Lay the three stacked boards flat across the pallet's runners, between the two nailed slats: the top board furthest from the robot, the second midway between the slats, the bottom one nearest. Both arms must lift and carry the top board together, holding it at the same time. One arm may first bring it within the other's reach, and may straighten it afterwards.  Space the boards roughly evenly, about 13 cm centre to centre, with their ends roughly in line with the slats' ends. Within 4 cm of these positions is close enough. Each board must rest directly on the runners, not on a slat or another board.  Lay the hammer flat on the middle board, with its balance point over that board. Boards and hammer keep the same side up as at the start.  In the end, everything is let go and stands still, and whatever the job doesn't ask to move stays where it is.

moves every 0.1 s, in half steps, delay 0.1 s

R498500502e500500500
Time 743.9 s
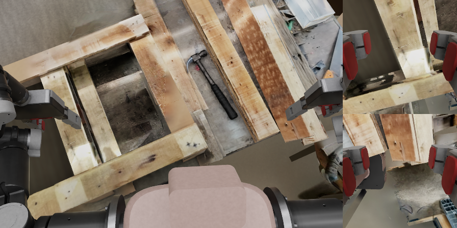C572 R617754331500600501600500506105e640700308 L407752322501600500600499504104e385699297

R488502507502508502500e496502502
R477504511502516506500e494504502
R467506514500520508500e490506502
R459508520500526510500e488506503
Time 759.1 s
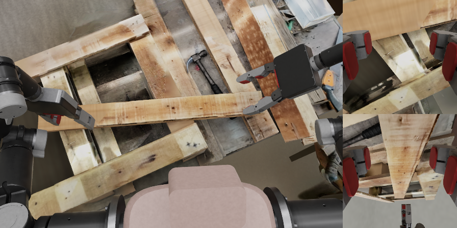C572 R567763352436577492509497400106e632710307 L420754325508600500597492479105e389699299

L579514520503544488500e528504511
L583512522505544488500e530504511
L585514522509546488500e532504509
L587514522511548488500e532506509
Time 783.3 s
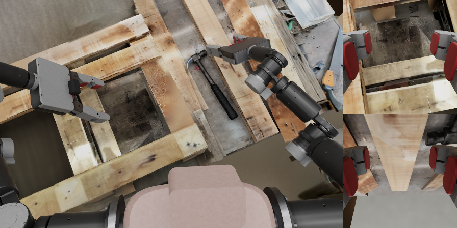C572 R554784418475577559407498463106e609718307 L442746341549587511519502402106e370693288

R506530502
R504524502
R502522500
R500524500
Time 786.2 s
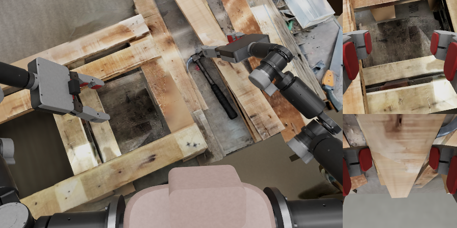C572 R544773411466578553413495451089e610713309 L442746341549587511519502402106e370693288

R383372382504444502490e501446522
R404386377506444498490e501450518
R431416391506452496490e497456514
R461448430504472498490e500472508
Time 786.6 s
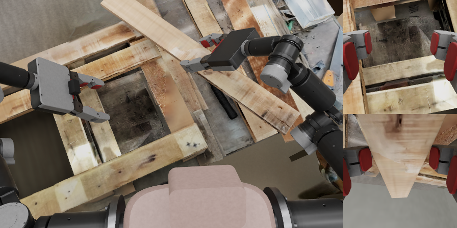C572 R521749386447577535440496420089e610703313 L442746341549587511519502402106e370693288

R487480473502490498490e500488504
R498496496
hold
hold
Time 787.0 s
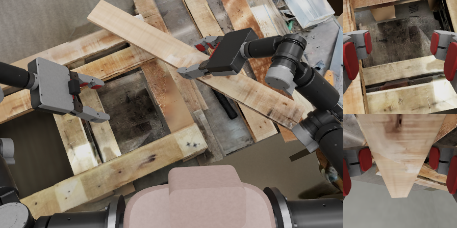C572 R518745380445577532447498415089e610700314 L442746341549587511519502402106e370693288

hold
R490506492500494500490e496500500
R461522468498482498490e484496499
R431538441498468496490e470492501
R406548414498456496490e456488498
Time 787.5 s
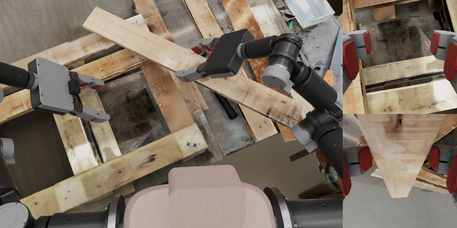C572 R513748376444578527455498411089e608700314 L442746341549587511519502402106e370693288

R397552399496450498490e448484496
R395546393498450500490e444482493
R405538397500454504490e446484491
R420530408500460504490e454486490
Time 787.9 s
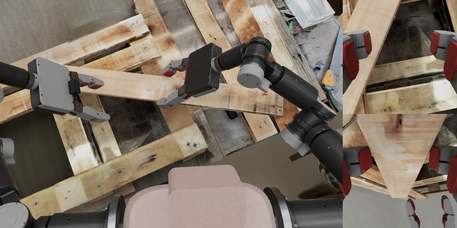C572 R492758355439579504490497401089e598697313 L442746341549587511519502402106e370693288

R441520433500472504490e462486492
R464510458500484504490e480492495
R487504483e494498498
hold
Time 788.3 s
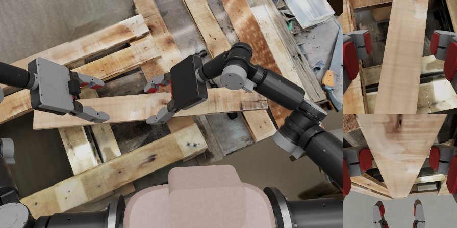C572 R482762343437577493508497400089e591695312 L442746341549587511519502402106e370693288

hold
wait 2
R500512500
R500524500
R500528500
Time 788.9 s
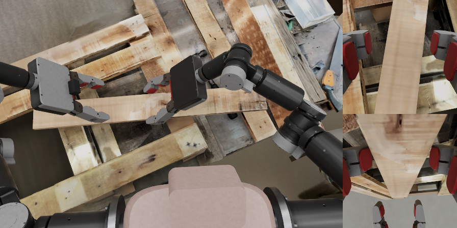C572 R481764343437577493508497400089e591696312 L442746341549587511519502402106e370693288

R500528500
R500528500
R502522500
R502516498
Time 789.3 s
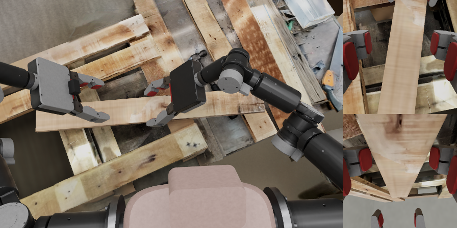C572 R481769343437577493508497400089e591699311 L442746341549587511519502402106e370693288

R500512500
R500506500500500500526
R500502500500500500526
R500500500500500500526
